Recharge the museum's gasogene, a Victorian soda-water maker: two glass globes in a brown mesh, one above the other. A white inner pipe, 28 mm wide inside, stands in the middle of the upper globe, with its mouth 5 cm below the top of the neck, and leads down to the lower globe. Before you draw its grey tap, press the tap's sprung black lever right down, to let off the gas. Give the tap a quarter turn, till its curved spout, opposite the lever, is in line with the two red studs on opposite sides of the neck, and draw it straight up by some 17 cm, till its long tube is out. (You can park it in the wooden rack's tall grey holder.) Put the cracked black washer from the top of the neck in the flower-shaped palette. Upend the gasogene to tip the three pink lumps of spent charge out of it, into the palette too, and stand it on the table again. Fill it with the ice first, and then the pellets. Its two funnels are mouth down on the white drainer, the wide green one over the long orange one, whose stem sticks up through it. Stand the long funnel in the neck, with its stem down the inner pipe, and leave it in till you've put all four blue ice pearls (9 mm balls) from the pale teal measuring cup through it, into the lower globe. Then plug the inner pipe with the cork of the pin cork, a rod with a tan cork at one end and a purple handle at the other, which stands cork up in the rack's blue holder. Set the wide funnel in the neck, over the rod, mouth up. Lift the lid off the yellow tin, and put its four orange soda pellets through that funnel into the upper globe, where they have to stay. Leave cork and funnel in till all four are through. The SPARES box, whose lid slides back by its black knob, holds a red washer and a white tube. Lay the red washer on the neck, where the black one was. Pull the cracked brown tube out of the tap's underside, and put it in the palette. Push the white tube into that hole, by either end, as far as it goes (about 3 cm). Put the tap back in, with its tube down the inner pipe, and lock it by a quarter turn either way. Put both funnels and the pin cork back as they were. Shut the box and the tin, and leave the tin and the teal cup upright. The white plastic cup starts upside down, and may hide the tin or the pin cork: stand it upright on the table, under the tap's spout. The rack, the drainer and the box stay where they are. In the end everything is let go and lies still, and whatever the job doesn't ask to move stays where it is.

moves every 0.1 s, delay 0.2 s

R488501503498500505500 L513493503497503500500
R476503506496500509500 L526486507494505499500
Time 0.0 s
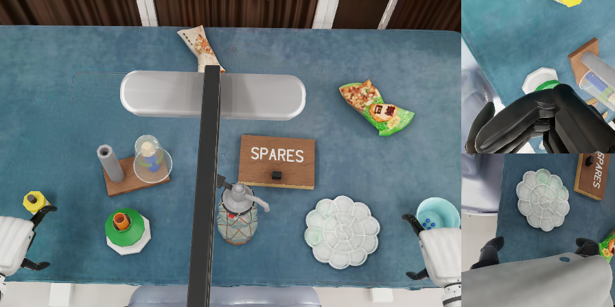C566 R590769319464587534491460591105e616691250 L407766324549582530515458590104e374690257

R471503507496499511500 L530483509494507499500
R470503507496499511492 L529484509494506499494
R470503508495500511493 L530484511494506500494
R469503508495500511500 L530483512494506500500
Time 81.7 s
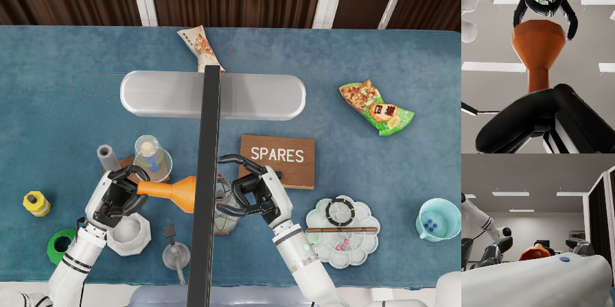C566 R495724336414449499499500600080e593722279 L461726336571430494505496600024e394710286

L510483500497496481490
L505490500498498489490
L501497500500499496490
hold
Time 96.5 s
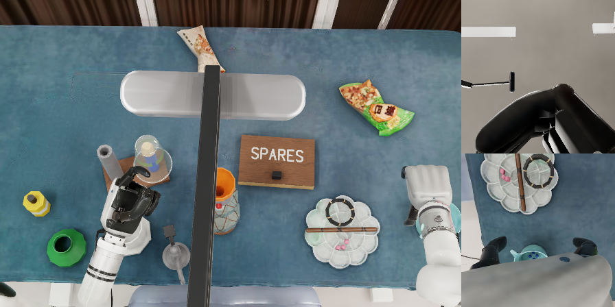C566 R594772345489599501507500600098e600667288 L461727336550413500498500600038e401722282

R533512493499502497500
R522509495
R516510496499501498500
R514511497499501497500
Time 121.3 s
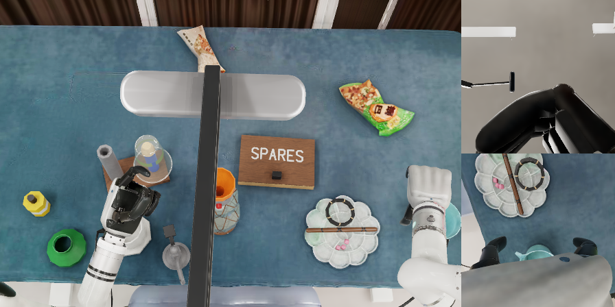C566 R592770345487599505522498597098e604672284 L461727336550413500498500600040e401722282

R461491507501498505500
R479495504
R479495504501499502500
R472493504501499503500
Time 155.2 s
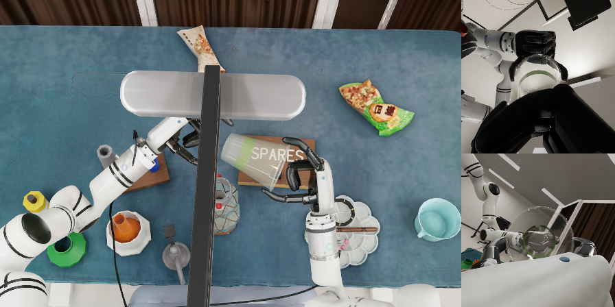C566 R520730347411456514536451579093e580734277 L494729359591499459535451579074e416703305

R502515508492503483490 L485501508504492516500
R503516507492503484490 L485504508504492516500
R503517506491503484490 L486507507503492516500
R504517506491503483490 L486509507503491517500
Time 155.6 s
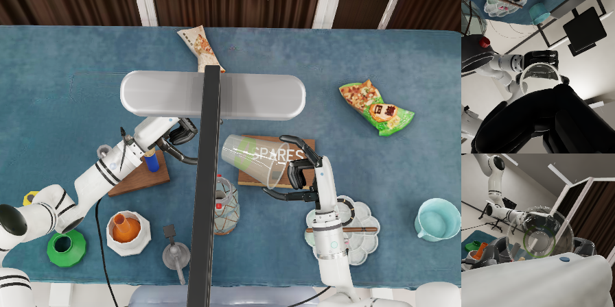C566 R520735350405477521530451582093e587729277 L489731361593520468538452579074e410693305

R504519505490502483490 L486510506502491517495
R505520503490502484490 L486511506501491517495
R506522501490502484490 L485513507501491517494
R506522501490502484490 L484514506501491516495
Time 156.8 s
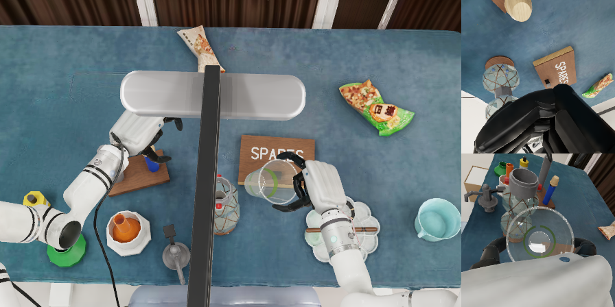C566 R523761350420557521507475596093e600710282 L468750370556583502535474590057e409668304

R492518492490499485490 L480514510497493517500
R490517492490499487490 L484513508497494515500
R492510495493499492490 L491508505498496510500
R494510496494499492490 L493508504498497509500
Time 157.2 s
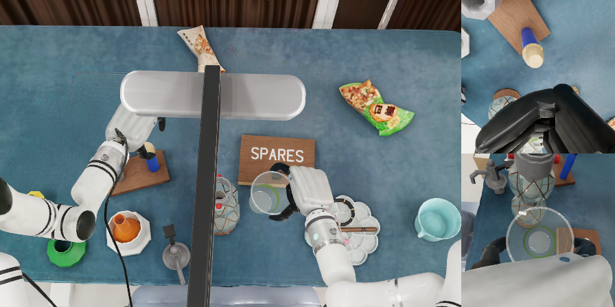C566 R521769347436576511502488599093e594707291 L459756374533594505531485594051e417664307

R497512497494499491490 L492508505498497510500
R495512497495498492490 L493508504498497509500
R498510498496499493490 L496506503498498507500
R498505499498500497490 L497506502498498507500
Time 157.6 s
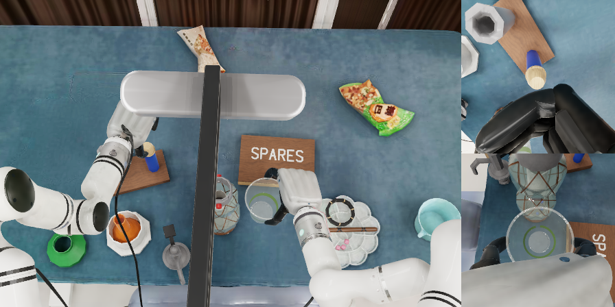C566 R519773345446584502499497600093e589705297 L455760376518598504528491596051e424662308

L498506502498499507500
L500506501498499506500
L499506501498498506500
L499506501498498506500
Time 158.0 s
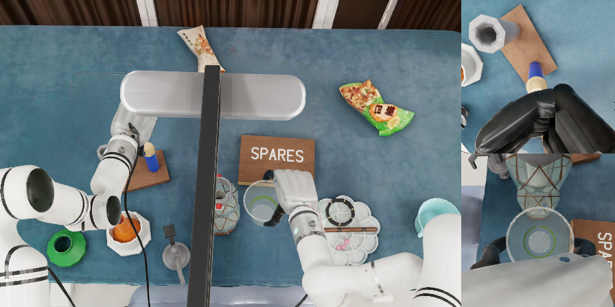C566 R519775345450586500498499600093e586704299 L453762377508600502526496596051e430662309

L500505501499499505500
L501502500
hold
hold
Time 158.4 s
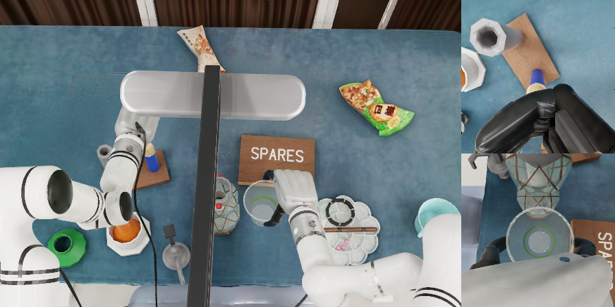C566 R519775345450586500499499600093e586705299 L453764377500600500524500597051e436662309

hold
R498502499
R496504499
R496505498
R496504499
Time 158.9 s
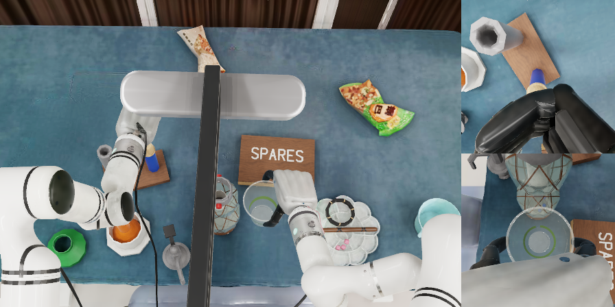C566 R518776345450586500499499600093e585705299 L453764377500600500524500597051e436662309

R496504500
R495504500
R497503500
hold
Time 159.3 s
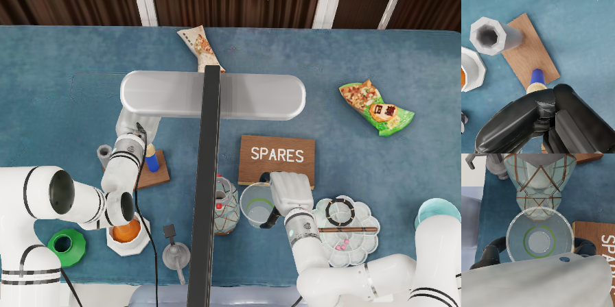C566 R517778345450586500499500600093e584707299 L453764377500600500524500597051e436662309

hold
hold
hold
R499500499500500500517
R499500500500500500517
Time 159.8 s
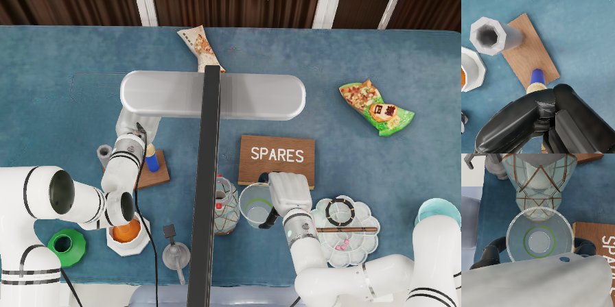C566 R516778345450586500499499600093e583708299 L453764377500600500524500597051e436662309

R500500500500500500511
hold
hold
hold
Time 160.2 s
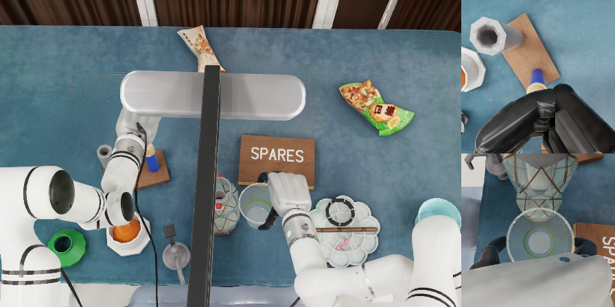C566 R516778345450586500499499600097e583707299 L453764377500600500524500597051e436662309

R505491501
R510482502
R514476503501500501500
R515474501502499502500
R506473501508497504500
R495472502513495507500
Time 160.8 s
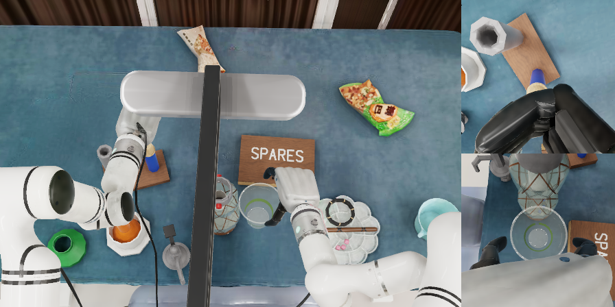C566 R520771345449586500498498600097e588702298 L453764377500600500524500597051e436662309

R485473501514494508484
R479471501515494507484
R472470502515494508478
R470470503515494508485
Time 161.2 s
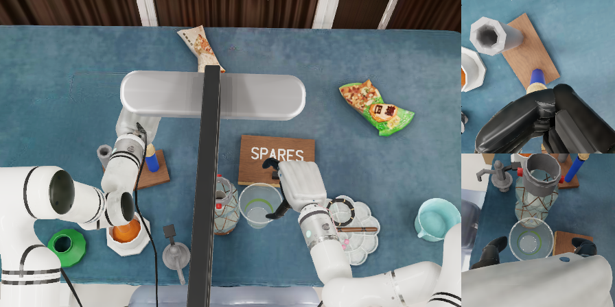C566 R517759346441580512492480598091e592702295 L453764377500600500524500597051e436662309

R471470505515494508480
R471468506515494508485
R473469508516495508479
R473470509516495508486
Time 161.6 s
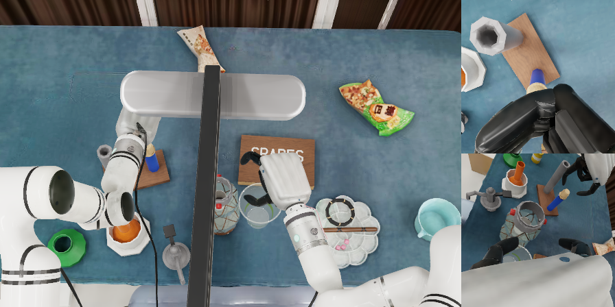C566 R505747348431569523488458590057e589708295 L453764377500600500524500597051e436662309

R475473510515495507494
R475475511515494508500
R482485508512496506500
R489494504508498503500
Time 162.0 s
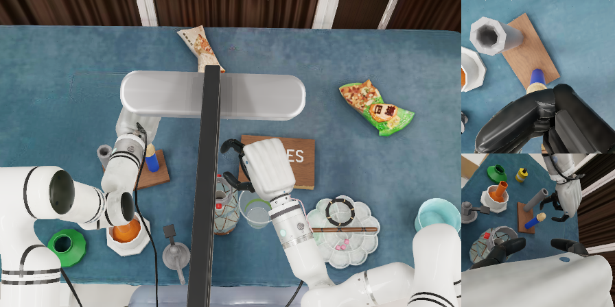C566 R495735353422555531487438577037e584712297 L453764377500600500524500597051e436662309

R492498502505498502500
R493499502504498502500
R494499502504499502500
R494499502504499501500
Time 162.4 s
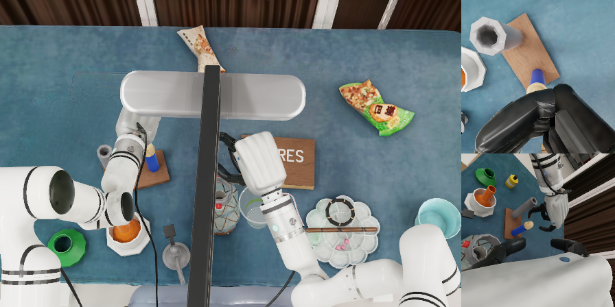C566 R491732355419547534488429570037e580714297 L453764377500600500524500597051e436662309

R493498502504498502500
R496499501503499501500
hold
hold
